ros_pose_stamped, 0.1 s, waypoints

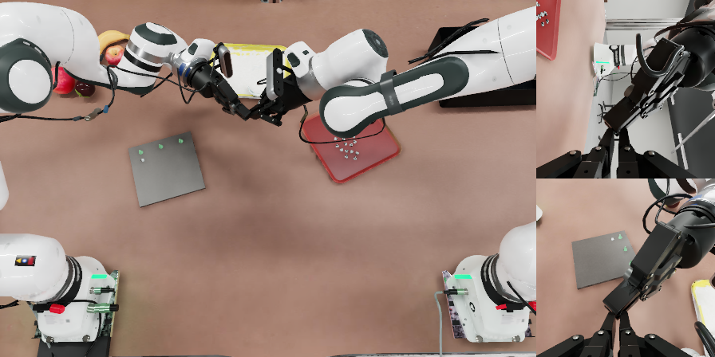R 398 60 205, -1 71 -71, 100 1 0, 8. L 398 86 204, -70 -72 0, 0 -1 100, 9. Camera -93 15 1045, 35 1 -94, 0 -100 -1
right_pose: {position: {x: 0.3983, y: 0.0604, z: 0.2050}, orientation: {x: -0.650, y: -0.657, z: -0.268, w: 0.272}}
right_gripper: {position: 0.0083}
left_pose: {position: {x: 0.3981, y: 0.0858, z: 0.2042}, orientation: {x: 0.657, y: -0.264, z: -0.268, w: 0.654}}
left_gripper: {position: 0.0094}

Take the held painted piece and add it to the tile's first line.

right_pose: {position: {x: 0.3980, y: 0.0611, z: 0.2052}, orientation: {x: -0.649, y: -0.657, z: -0.268, w: 0.274}}
right_gripper: {position: 0.0206}
left_pose: {position: {x: 0.3986, y: 0.0878, z: 0.2033}, orientation: {x: 0.655, y: -0.266, z: -0.266, w: 0.655}}
left_gripper: {position: 0.0000}
